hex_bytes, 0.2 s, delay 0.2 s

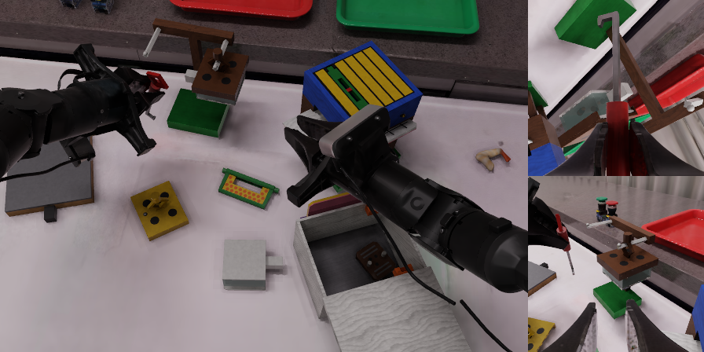R 43 532 386, -68 20 71, 73 1 69, 19. L -160 571 478, 47 59 66, -53 -41 74, 14. Camera 752, 0 86 51, 100 0 0

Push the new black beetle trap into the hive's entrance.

800800800800800800CBE88387D83B7C5800644FFF
